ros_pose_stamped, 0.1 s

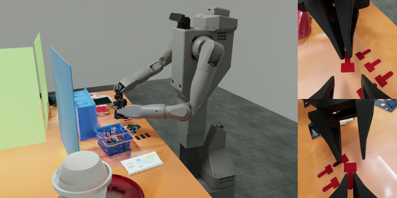R 490 -219 59, 8 78 -62, 93 -29 -24, 7. L 501 -175 46, -23 -84 -49, -96 29 -5, 37. Camera 954 1706 883, -32 -88 -34, -94 34 0
right_pose: {position: {x: 0.4901, y: -0.2194, z: 0.0586}, orientation: {x: -0.756, y: -0.490, z: -0.272, w: 0.338}}
right_gripper: {position: 0.0073}
left_pose: {position: {x: 0.5006, y: -0.1751, z: 0.0464}, orientation: {x: 0.503, y: -0.702, z: 0.319, w: 0.390}}
left_gripper: {position: 0.0366}

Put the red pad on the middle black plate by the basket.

right_gripper: {position: 0.0040}
left_pose: {position: {x: 0.4997, y: -0.1778, z: 0.0467}, orientation: {x: 0.502, y: -0.701, z: 0.322, w: 0.391}}
left_gripper: {position: 0.0379}
